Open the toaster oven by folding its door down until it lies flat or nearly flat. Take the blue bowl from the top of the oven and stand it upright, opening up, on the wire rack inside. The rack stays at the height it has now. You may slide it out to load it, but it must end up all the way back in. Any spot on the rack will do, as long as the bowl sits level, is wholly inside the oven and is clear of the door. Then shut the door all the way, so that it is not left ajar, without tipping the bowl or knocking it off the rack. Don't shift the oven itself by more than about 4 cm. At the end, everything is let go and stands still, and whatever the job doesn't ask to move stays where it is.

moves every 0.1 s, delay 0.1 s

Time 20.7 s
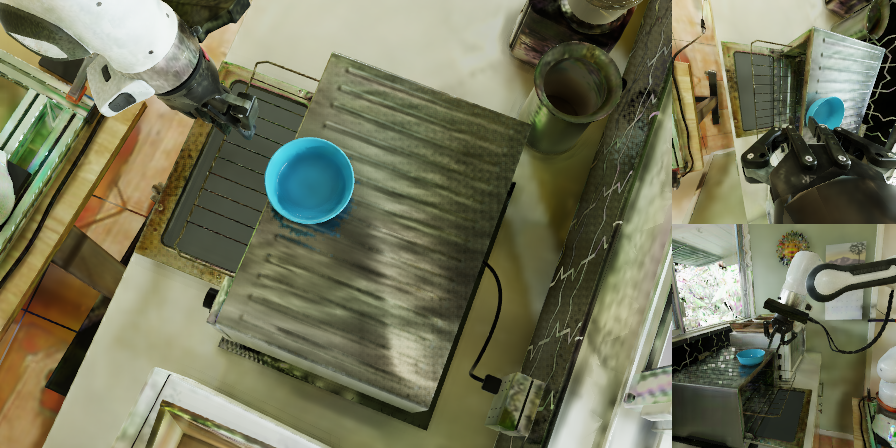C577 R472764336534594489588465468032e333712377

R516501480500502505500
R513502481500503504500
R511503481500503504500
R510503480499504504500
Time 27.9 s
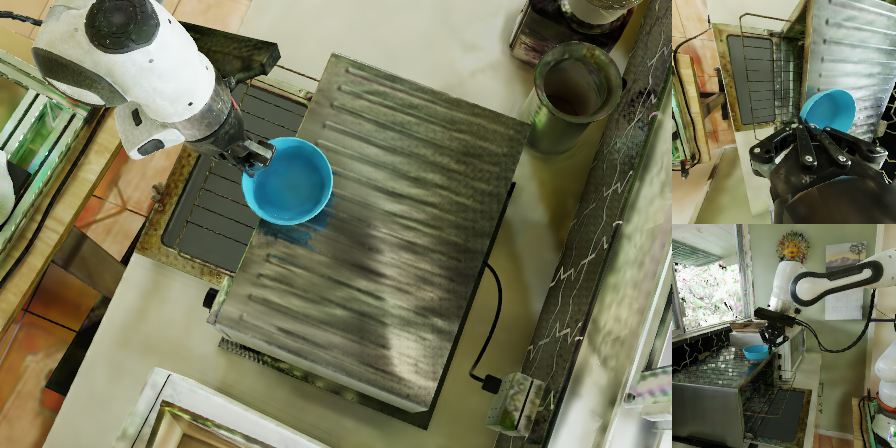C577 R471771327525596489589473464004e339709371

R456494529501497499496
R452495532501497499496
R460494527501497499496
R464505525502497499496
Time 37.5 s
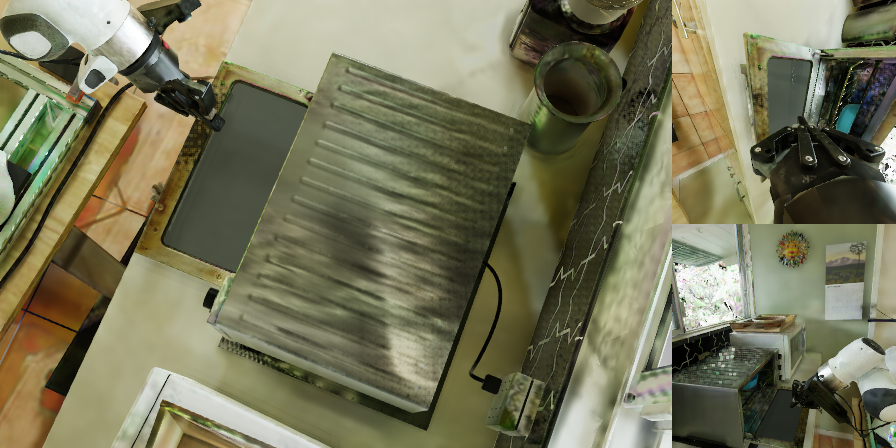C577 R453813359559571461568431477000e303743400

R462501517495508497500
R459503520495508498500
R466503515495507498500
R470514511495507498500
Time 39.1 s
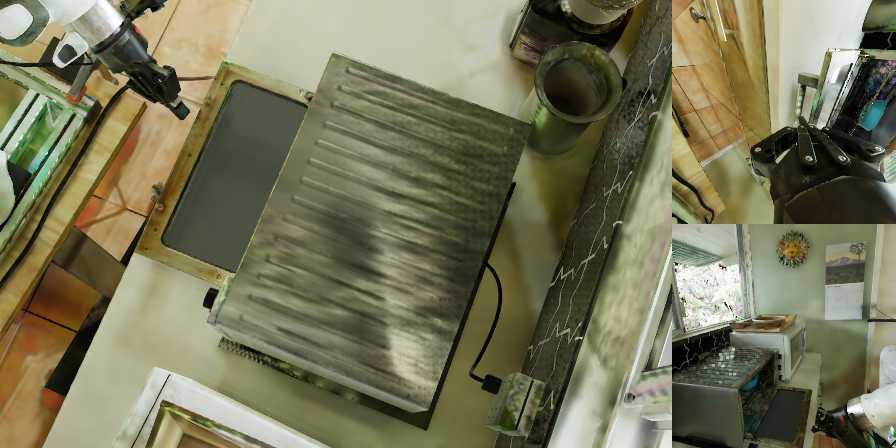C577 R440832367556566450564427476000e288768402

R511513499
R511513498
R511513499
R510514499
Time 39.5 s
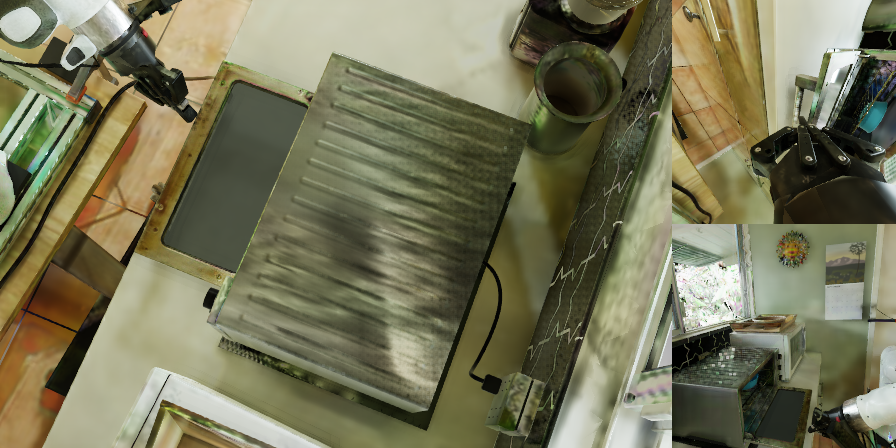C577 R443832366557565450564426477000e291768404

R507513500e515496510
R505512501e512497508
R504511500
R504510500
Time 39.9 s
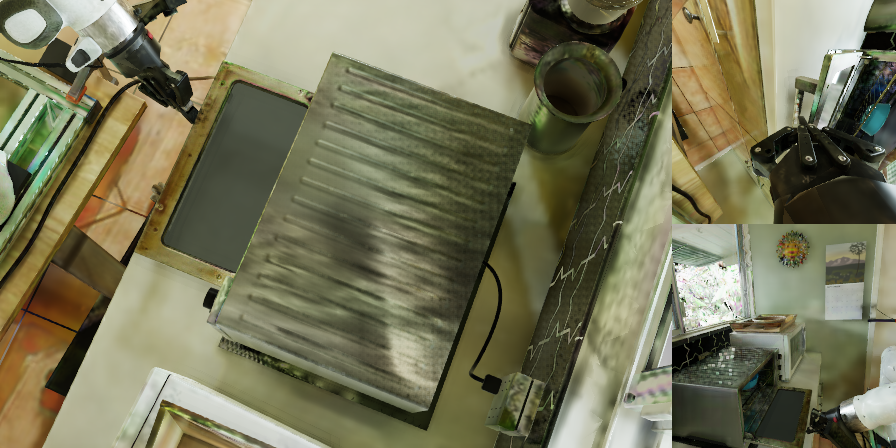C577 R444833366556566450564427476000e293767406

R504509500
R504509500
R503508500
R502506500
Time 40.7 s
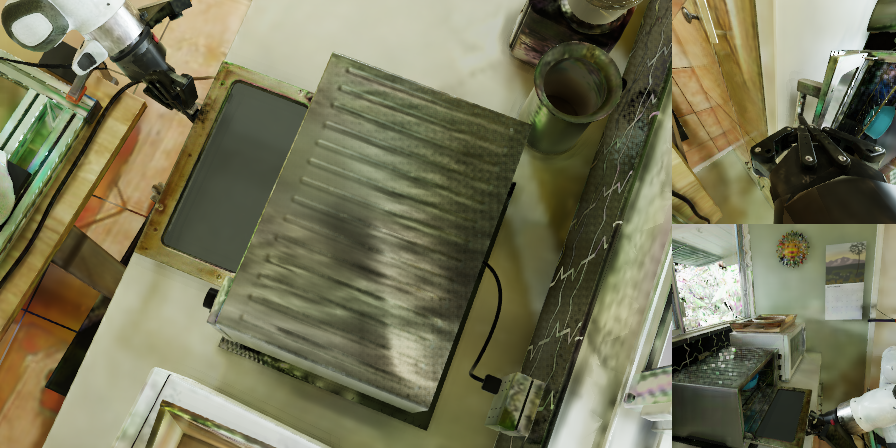C577 R445835366556567451565428476000e296767408

R498500501
hold
R499499499
R499498499
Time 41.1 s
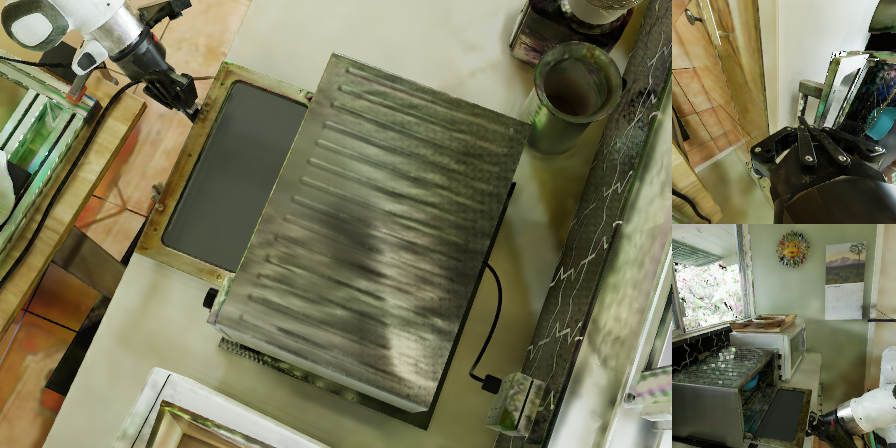C577 R445836367556567451565428476000e296766407

R499498499
R499498499
R499498499
R499498499
R499498499
R499498499
R499498498
R500499499
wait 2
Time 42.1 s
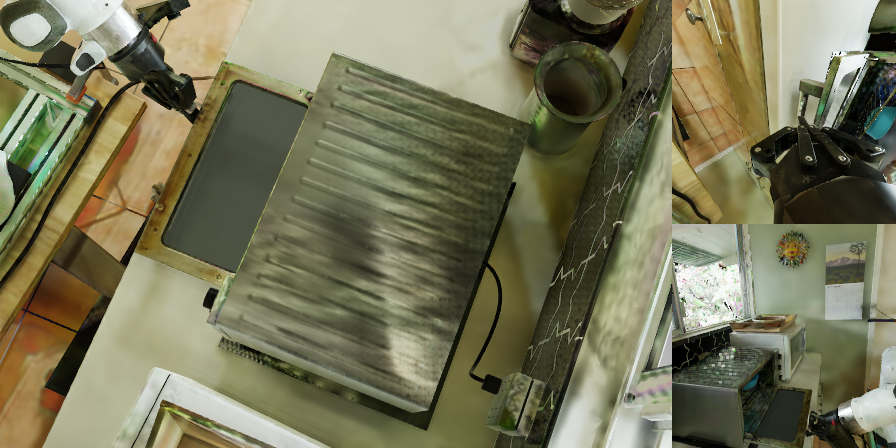C577 R445835366556567451565428476000e295766407

hold
R502490500
R503481501501500501500
R503471500502499503500
R503464499502499505500
R507453497504498508500
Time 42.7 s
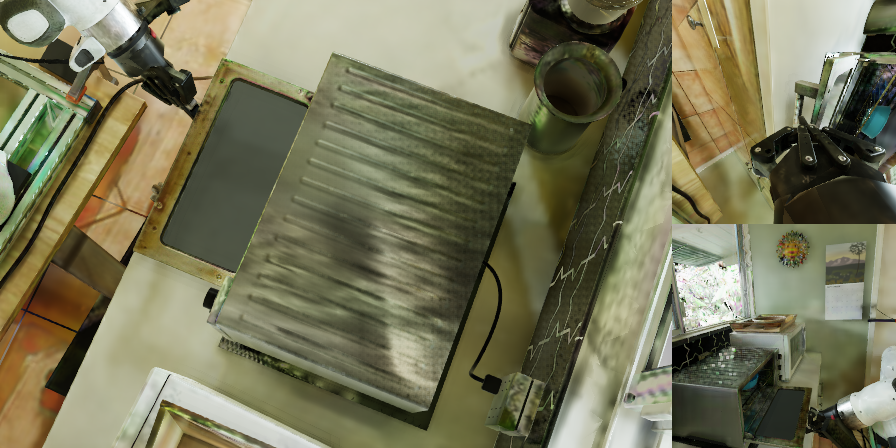C577 R446827367555570454567430474000e295763406

R511445495506497510500
R518441492508496511500
R523441491510496512500
R531444489511496513500
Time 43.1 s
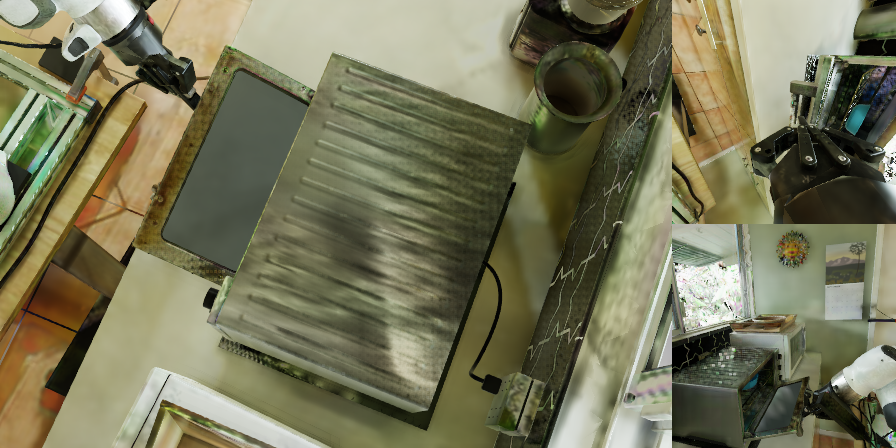C577 R448811365552576461572436473000e298756405

R538446487511496514500
R546450485511496514500
R552453484511497514500
R554462484511497513500
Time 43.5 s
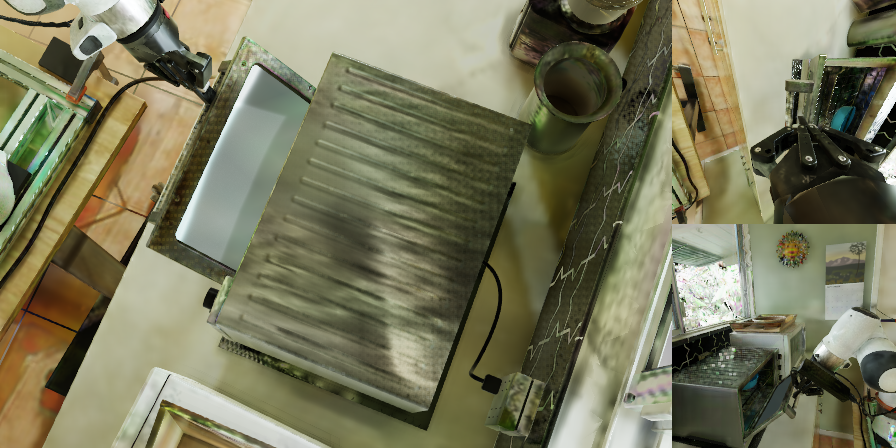C577 R458796361546584471579447470000e312742404

R553469485511497513500
R548476487510497512500
R546481489509497511500
R545484490509497510500
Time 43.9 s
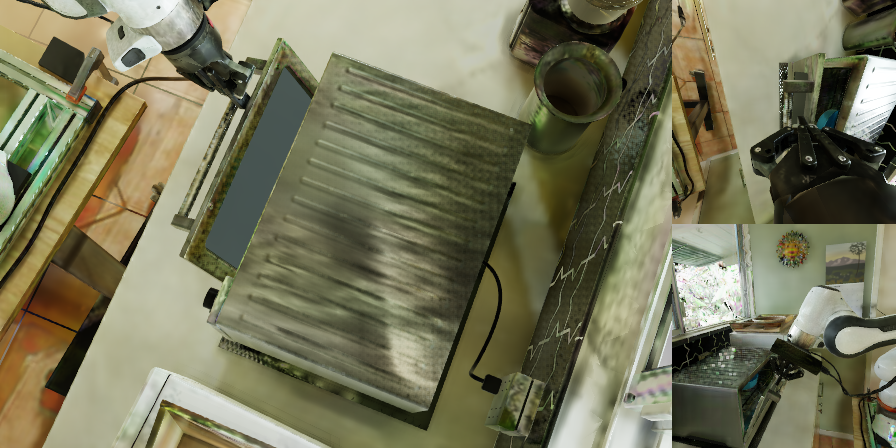C577 R471788355538590479584456467000e330729400

R538489493507497509500
R532493495506498508500
R526496497505498507500
R521499499504498507500
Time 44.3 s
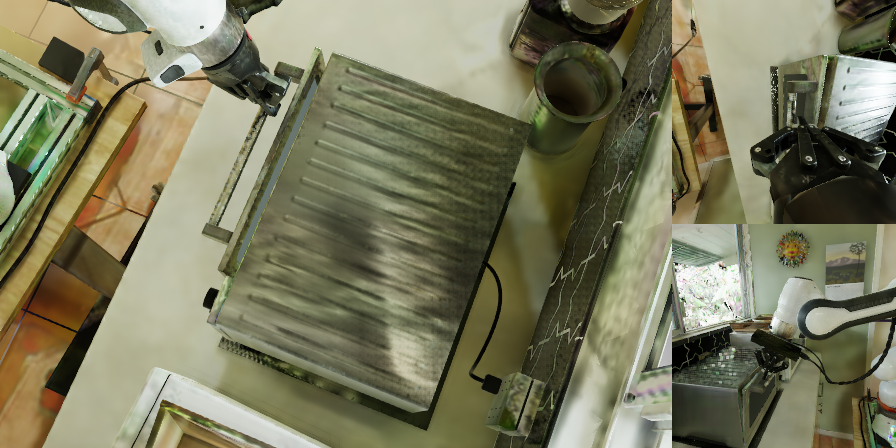C577 R481785351535593485586462466000e342722394

R519500499503498507500
R518500499503499507500
R509489500502499505500
R499479503501500504500
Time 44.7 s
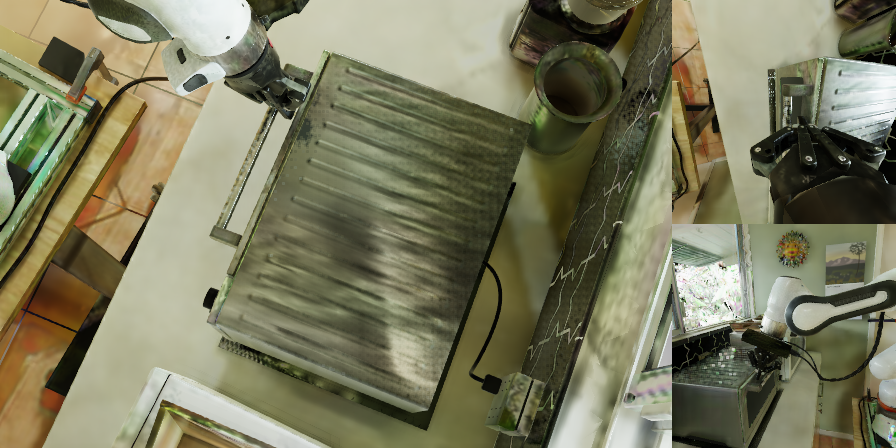C577 R485785351531595489588467466000e348719390

R490468506500500503540
R482461508499500502540
R471458512499500502540
R463458514498501502540
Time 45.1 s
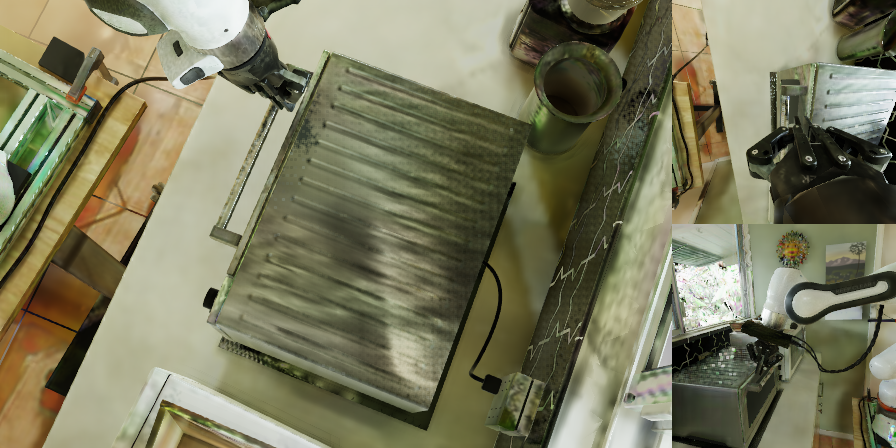C577 R481775354531595492589468467027e344719389

R463465512497501502540
R466471510496502502540
R475483504496503502540
R483492499496503503539
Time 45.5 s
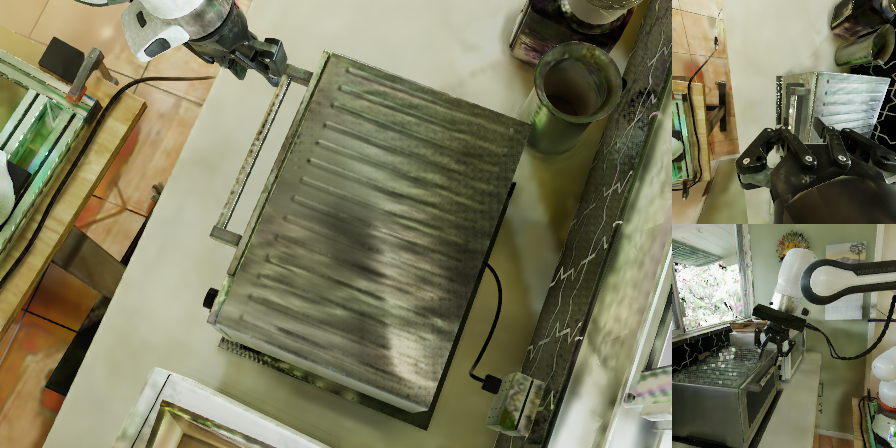C577 R474767358532595492589468468064e338720391

R488498495497504503530
R491501494498504503520
R492501494498504503511
R492500494498503503500
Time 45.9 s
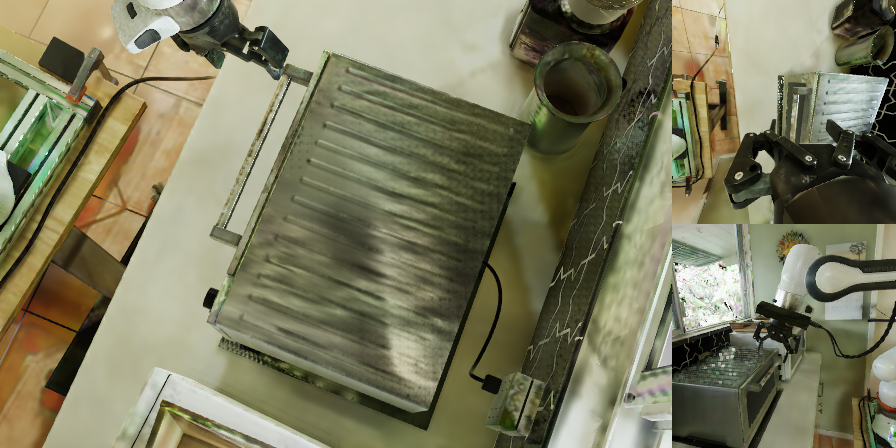C577 R473767358530595491589468468089e337721392

R494499496498503502500
R497499498499502501500
R499498499
hold
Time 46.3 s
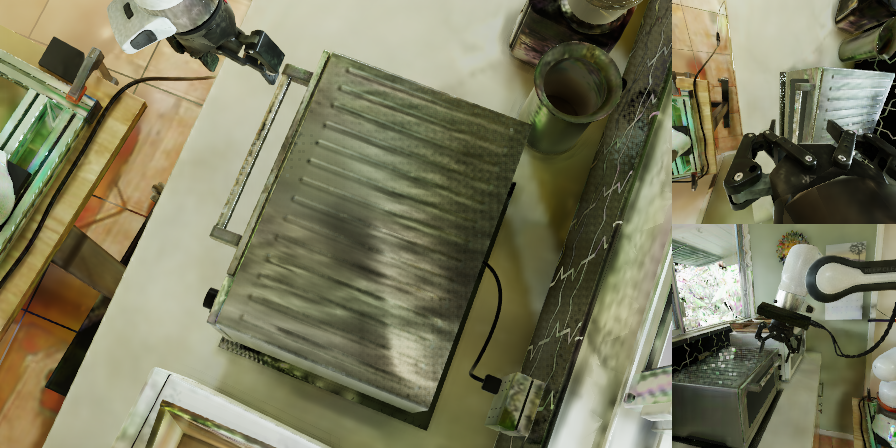C577 R472767357529595490589469467089e336721392

hold
hold
hold
hold
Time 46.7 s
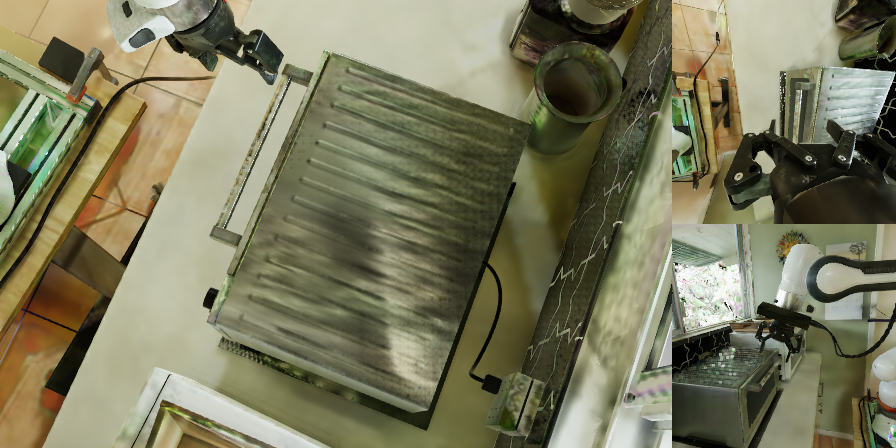C577 R471767357529595489589469466089e336721393

hold
hold
hold
hold
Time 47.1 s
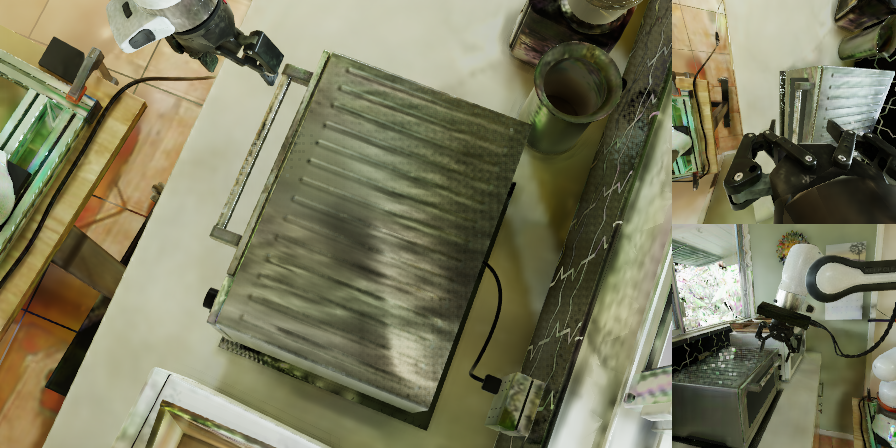C577 R472766356529595489589469466089e337721393

hold
hold
hold
hold
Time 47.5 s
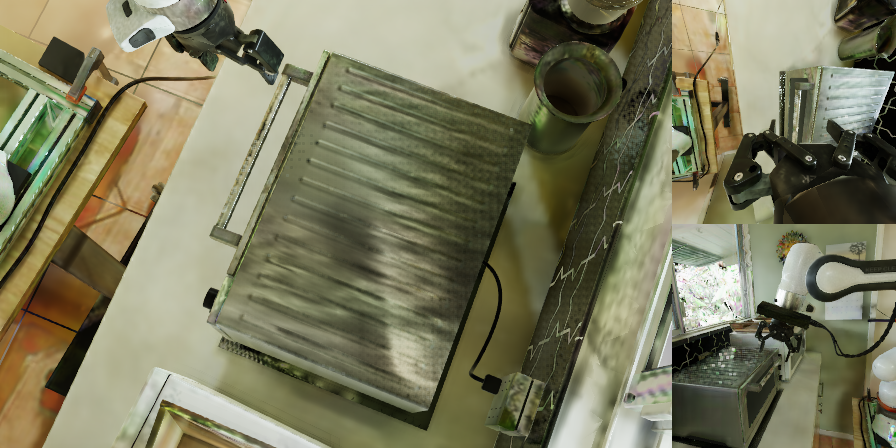C577 R472766357529595489589469466089e337721393

hold
hold
hold
hold
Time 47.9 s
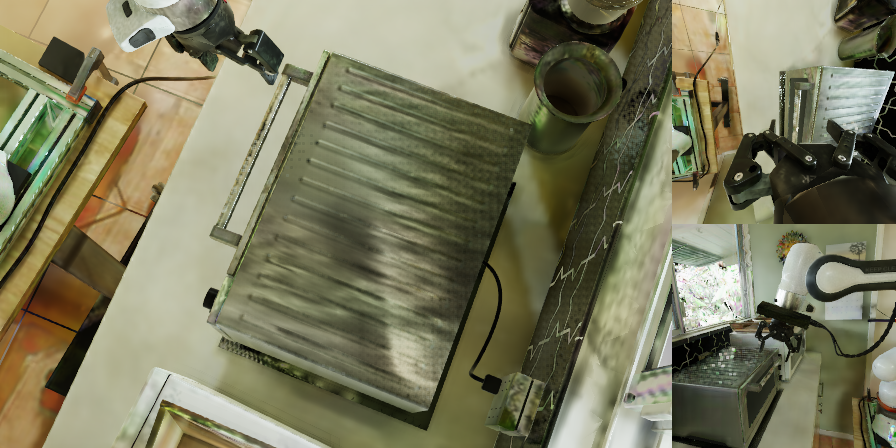C577 R472766357529595489589469466089e337721393

done
